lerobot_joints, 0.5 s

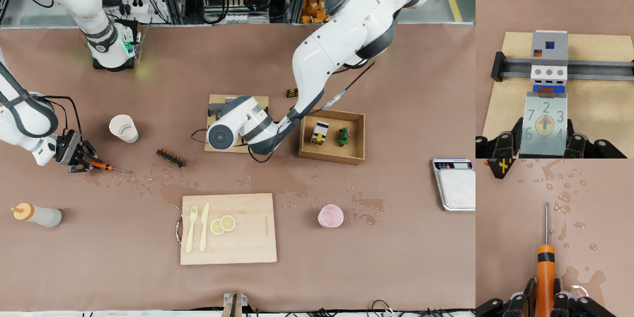R joints -51 33 39 -134 32 155 -123, 509 -524 20, 12 53 -84, 98 -22 0, 22. L joints -29 59 -31 -69 5 103 130, 378 -16 57, -49 2 -87, 4 100 0, 46. Camera 860 27 1056, -34 -1 -94, 0 100 -1
{"right_j1.pos": -51.0, "right_j2.pos": 32.6, "right_j3.pos": 38.9, "right_j4.pos": -134.0, "right_j5.pos": 32.2, "right_j6.pos": 155.5, "right_j7.pos": -123.0, "right_grip.pos": 26, "left_j1.pos": -28.5, "left_j2.pos": 59.1, "left_j3.pos": -31.2, "left_j4.pos": -68.8, "left_j5.pos": 5.2, "left_j6.pos": 103.3, "left_j7.pos": 130.5, "left_grip.pos": 53}

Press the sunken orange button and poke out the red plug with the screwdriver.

{"right_j1.pos": -55.0, "right_j2.pos": 25.1, "right_j3.pos": 43.1, "right_j4.pos": -135.9, "right_j5.pos": 32.7, "right_j6.pos": 150.4, "right_j7.pos": -120.4, "right_grip.pos": 0, "left_j1.pos": -28.5, "left_j2.pos": 59.1, "left_j3.pos": -31.2, "left_j4.pos": -68.8, "left_j5.pos": 5.2, "left_j6.pos": 103.3, "left_j7.pos": 130.5, "left_grip.pos": 6}
